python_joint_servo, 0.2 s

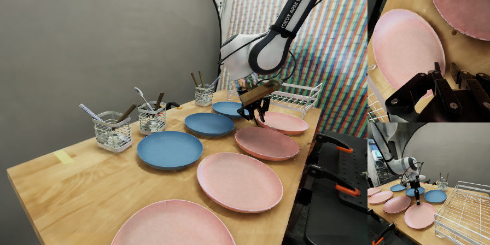R joints -7 29 4 -128 -34 132 67, 432 -94 26, -34 -36 -87, 58 64 -50, 22. Camera 230 630 319, 59 -69 -42, -75 -66 3
arm.servo_j([-0.124, 0.510, 0.070, -2.232, -0.592, 2.302, 1.165])
arm.gripper.move(0.022)

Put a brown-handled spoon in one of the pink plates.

arm.servo_j([-0.129, 0.512, 0.074, -2.231, -0.579, 2.304, 1.145])
